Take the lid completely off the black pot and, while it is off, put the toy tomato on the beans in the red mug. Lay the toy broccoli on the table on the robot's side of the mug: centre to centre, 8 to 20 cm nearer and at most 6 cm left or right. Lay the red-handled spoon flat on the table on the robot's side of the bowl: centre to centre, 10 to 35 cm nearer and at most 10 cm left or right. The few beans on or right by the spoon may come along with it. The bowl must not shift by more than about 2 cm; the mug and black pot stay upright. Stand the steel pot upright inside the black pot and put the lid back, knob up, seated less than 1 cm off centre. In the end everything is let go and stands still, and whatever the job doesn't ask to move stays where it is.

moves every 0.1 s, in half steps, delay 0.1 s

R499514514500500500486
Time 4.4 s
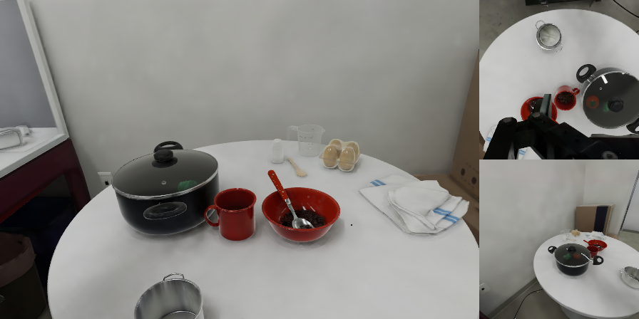C524 R458474347499600498417500556084e395416247

R497528528500500500486
R496546549500500500489
R494560565
R491568576
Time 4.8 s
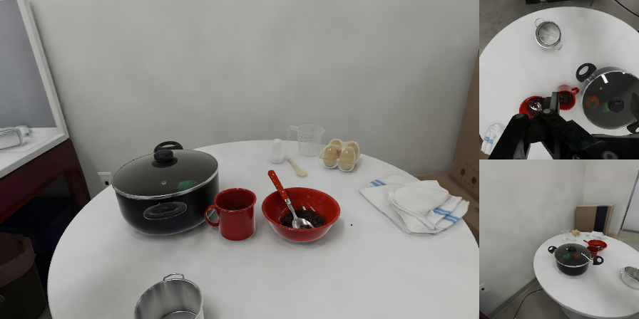C524 R458479351499600498417501555070e397415250

R487570580
R487570580
R487568580
R486566579504502501500
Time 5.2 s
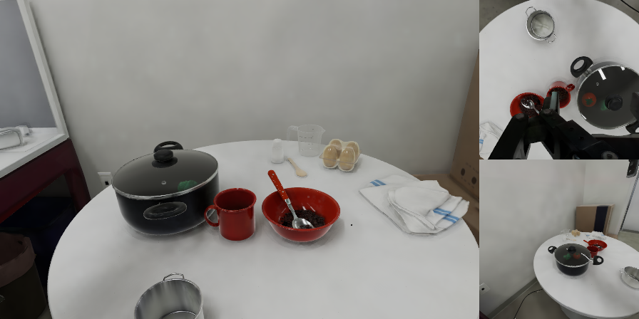C524 R457490362499600497417501555070e401413258

R486566579
R487566578
R487566578
R489566579
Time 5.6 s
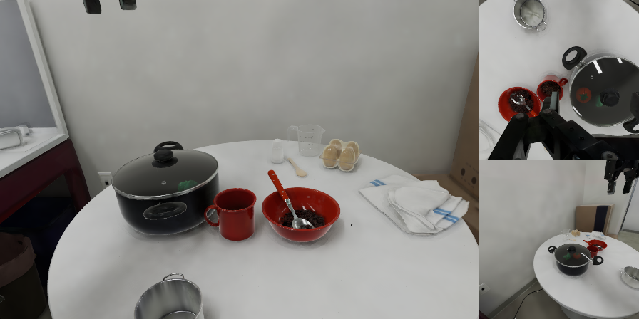C524 R456500372500600499416501555070e405412266

R487566580
R489564584
R490562587
R491562588
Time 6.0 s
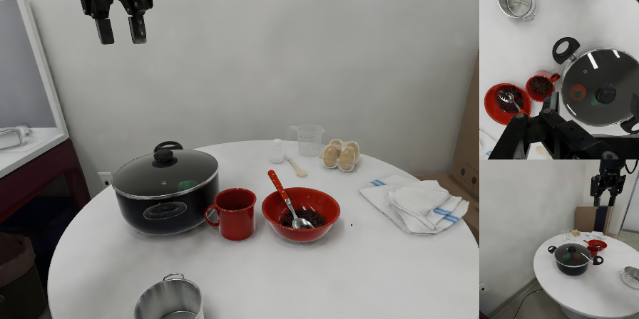C524 R455511382500600499416500555070e410413276

R493562587
R494562588
R497562585
R497560580500500497500
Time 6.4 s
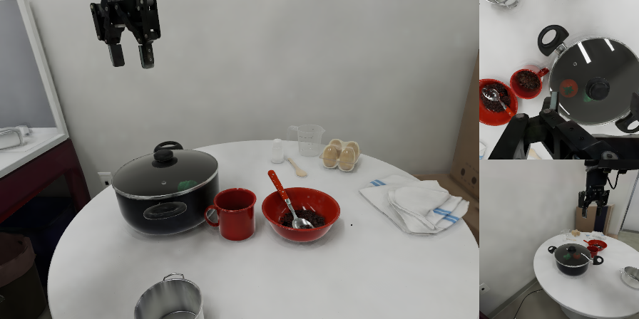C524 R453521393498600499417499555070e415415286

R500562577
R500564577
R499568574
R499572574
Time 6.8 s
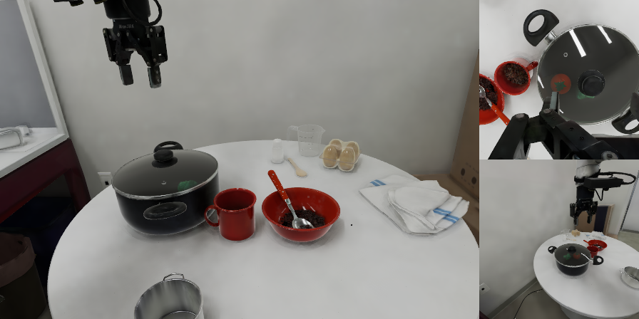C524 R452533403498600499416499554070e420420298

R500574570
R500576567
R501574558
R502568551
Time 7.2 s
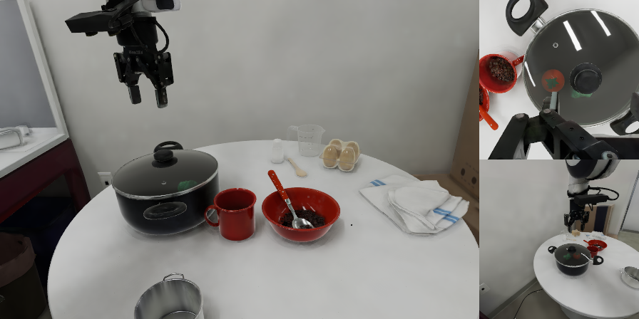C524 R452543410498600499416499554070e423424306

R503556542
R503534532
R504526525
R506522519
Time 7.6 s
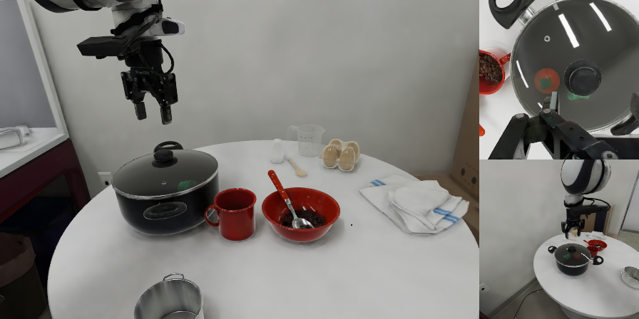C524 R451551413498600499416499554070e426428312

R505522516504502495500
R504522515
R503520512
R503518510
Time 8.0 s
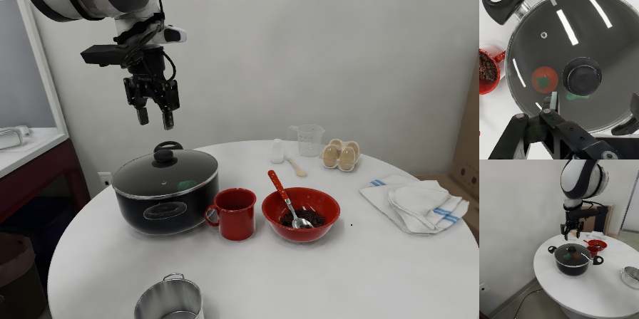C524 R452555414498600500416498555070e426430314

R503518510
R504518508
R504512508
R504506508
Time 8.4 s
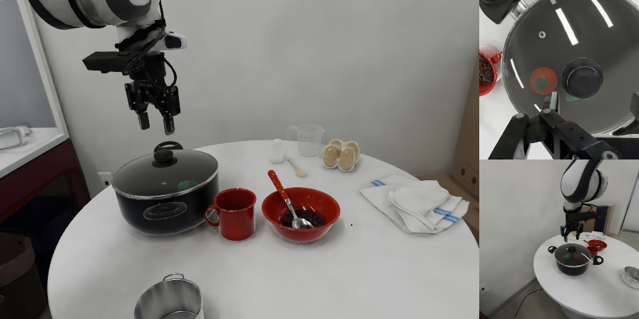C524 R451557415498600500416498555070e427431315

R504502508
R504498508
R504498505
R504498505
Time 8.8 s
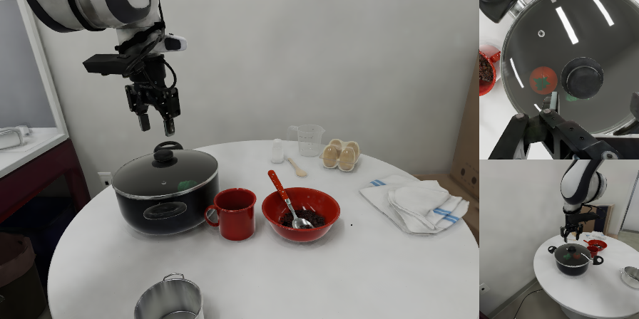C524 R451558415499600500416499555070e427431316

R503500502
hold
hold
hold
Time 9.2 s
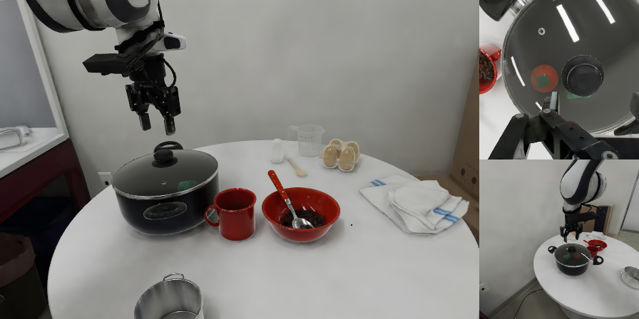C524 R452558416500600500417500555070e427432316

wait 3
R501520498
R502540497
R502538497
R504546495
R501542496
R501540496
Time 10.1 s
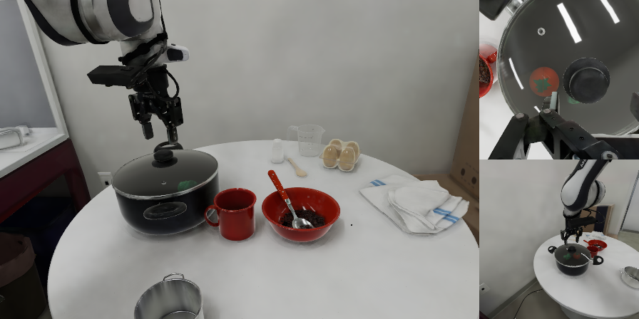C524 R452564415500600500417500555070e428434319

R500534497
R500528497
R500522497
R500520497
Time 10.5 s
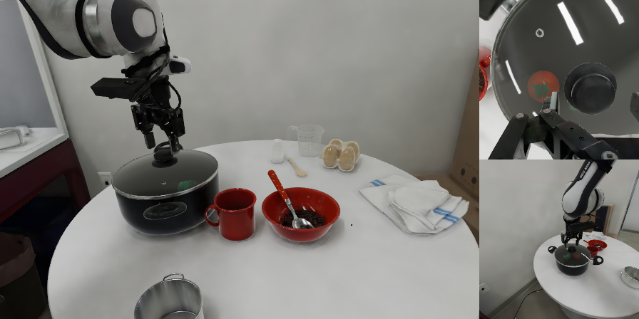C524 R452570415500600500416500555070e429436321

R500518497
R500518497
R501516498
R501510498
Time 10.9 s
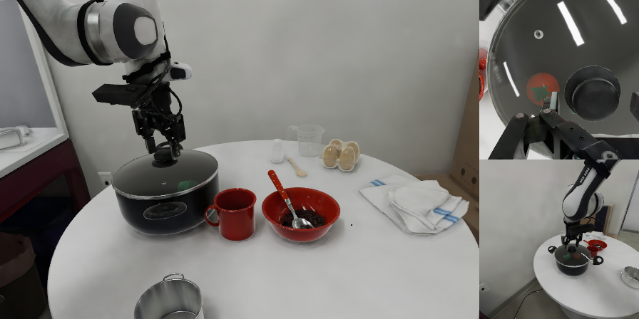C524 R452572415500600500416500555070e429438322

R500504500
hold
hold
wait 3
R501498498498500499460
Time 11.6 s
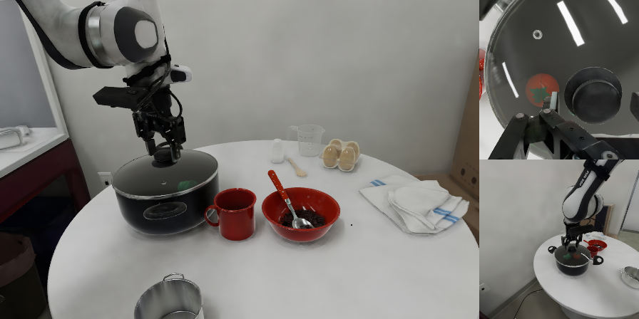C524 R452573415500600500417500555070e429438322

R500500497498500499460
R500500497500500500460
R500500497499500502460
R500500497499500502460
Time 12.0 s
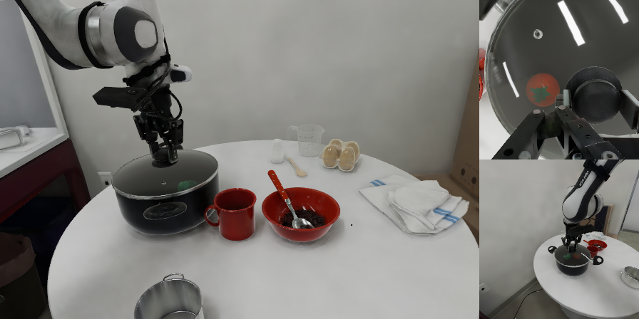C524 R453573415500600500417500555046e429438322

R500500497499500502460
R500500497499500502460
R500500497499500502460
hold
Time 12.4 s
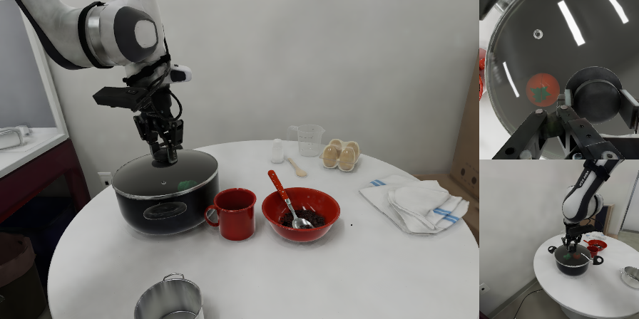C524 R453573415500600500417500555046e429438322

hold
hold
hold
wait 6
R500492500
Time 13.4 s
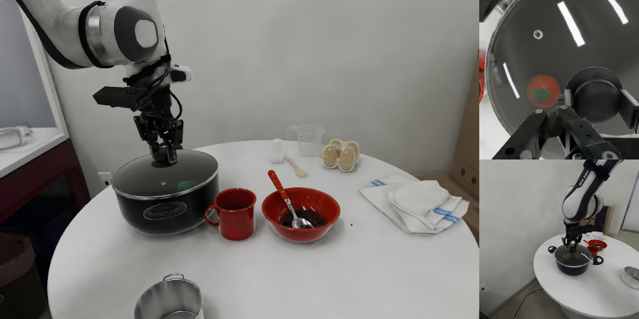C524 R453573415500600499417500556046e429438322

R500486500
R500468500
R499450502
R499426502
R498406503
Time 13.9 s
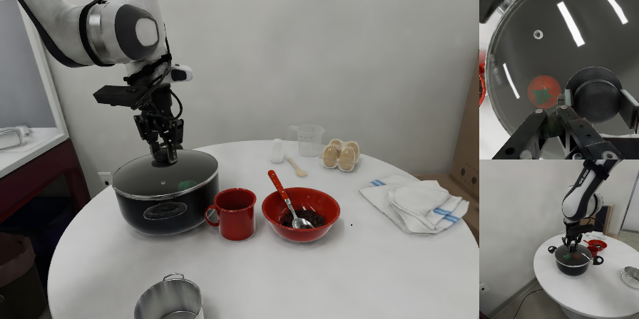C524 R453572415500600498417501556046e429437322

R498416503
R495434504
R495454504
R493470502
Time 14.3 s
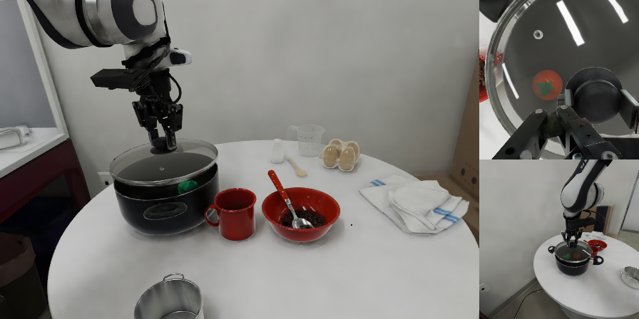C524 R453564415500600498417501556046e428435319

R493474502
R493474502
R494476501
R496480499
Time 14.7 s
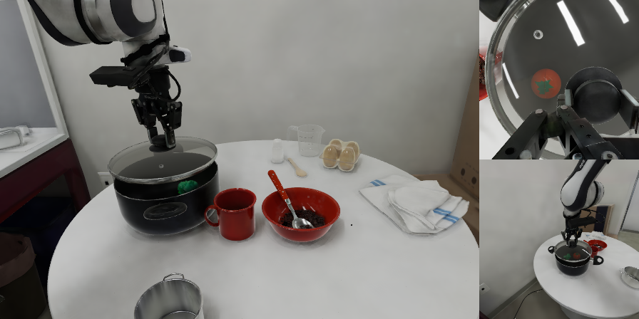C524 R453563415499600499417500555046e428434318

R498488496
R498496496
hold
hold
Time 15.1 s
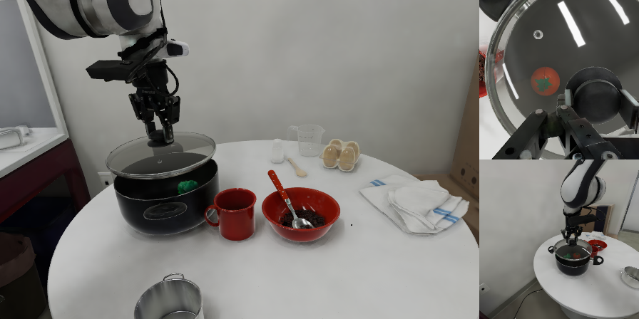C524 R452561415500600499417500555046e427433317

R500504503
R502502504
R502502507
R502502507
R513492492
R524482478
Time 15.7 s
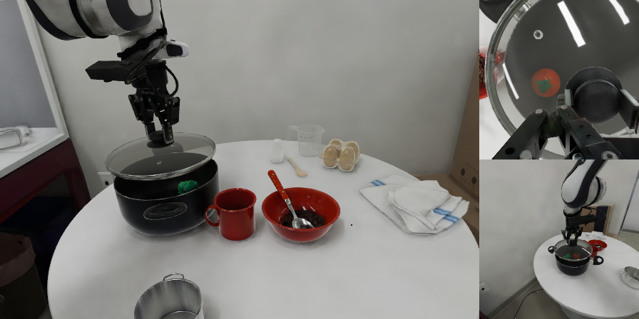C524 R453561414499600499417500555046e428432316

R541482455
R553484435
R554488428
R556494422
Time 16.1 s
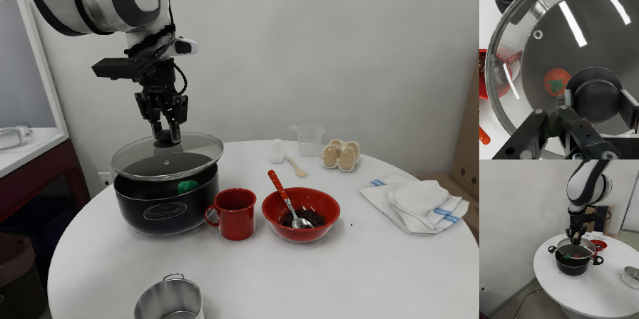C524 R460559408499600500417499555046e429430313

R556496422
R556498422
R557500420
R557502420
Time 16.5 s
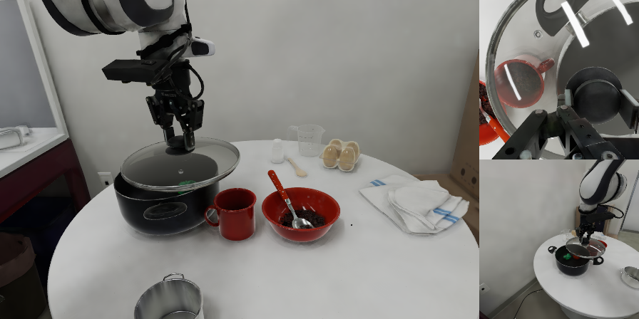C524 R469560397499600499417499555046e430427308

R559502421
R559502421
R559502421
R556500425
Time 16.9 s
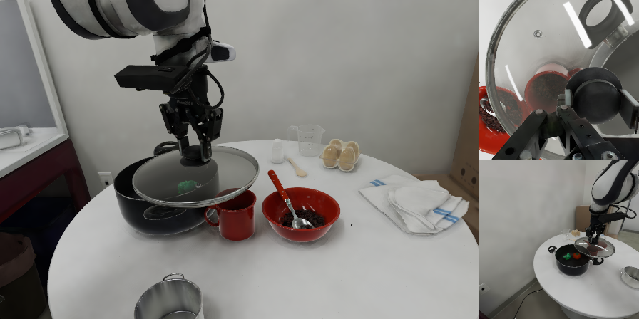C524 R478561385499600499417499555046e432425303

R558500426
R558500426
R557502427
R558502426
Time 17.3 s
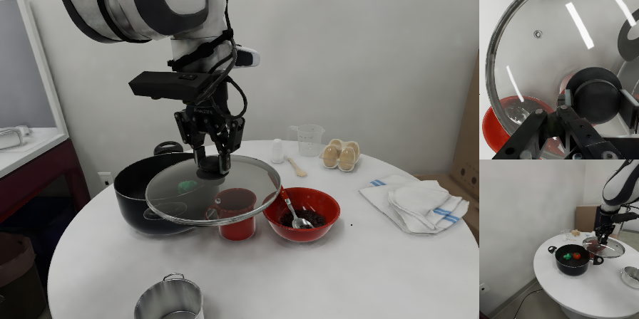C524 R487563374499600499417499555046e434424300

R559502427
R558502429
R559502427
R559502427
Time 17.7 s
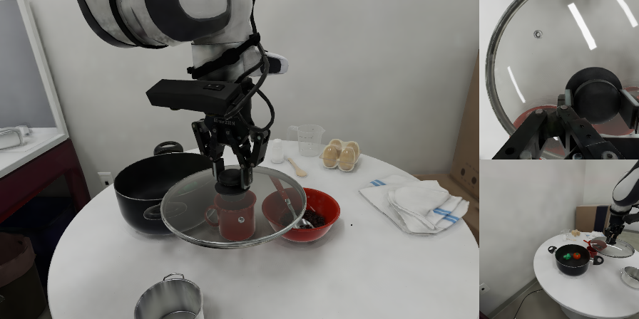C524 R497564361499600499417499555046e437424296

R559502427
R561506428
R561510428
R559514431
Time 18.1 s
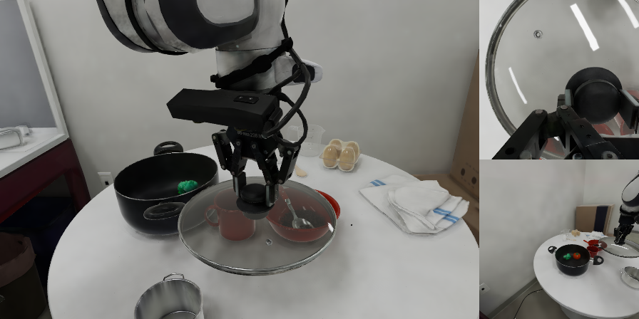C524 R505565351499600500417499555046e439424294

R558522436
R557532440
R556548445
R557560447
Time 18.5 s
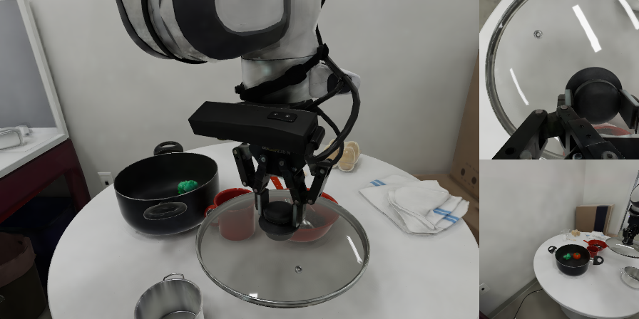C524 R513568341499600500417499555046e442425292

R552574454
R550582460
R546590472
R542590481
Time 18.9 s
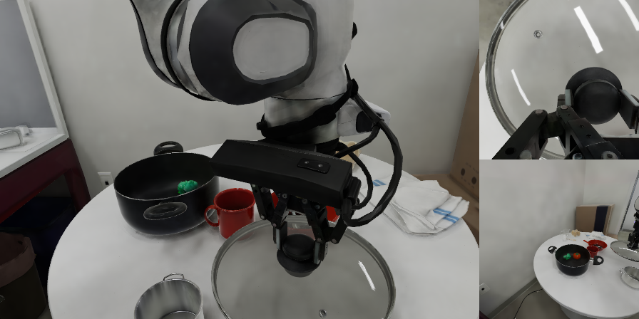C524 R518580332499600500417499555046e450430293

R535572493
R529564502
R524556505
R520552507
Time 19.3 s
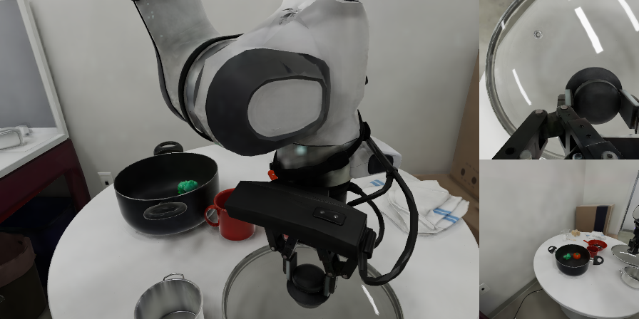C524 R520587331499600500417499555046e455435295

R518548506
R518542506
R518536506
R516532505
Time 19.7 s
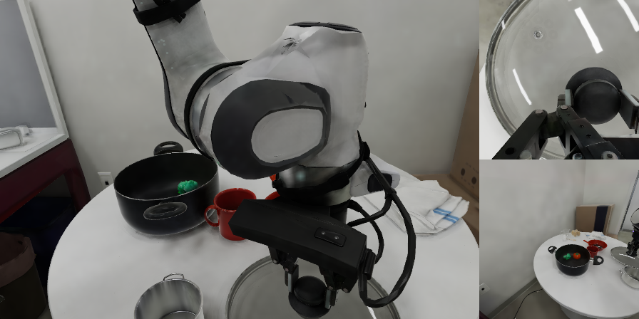C524 R520593331499600500417500555046e458438297

R515532506
R514532505
R514530505
R512524507
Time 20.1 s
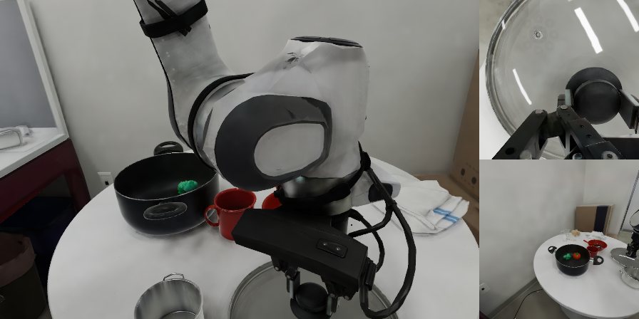C524 R521596331499600500417500555046e460440298

R512518507
R512514507
R511512506
R511512506
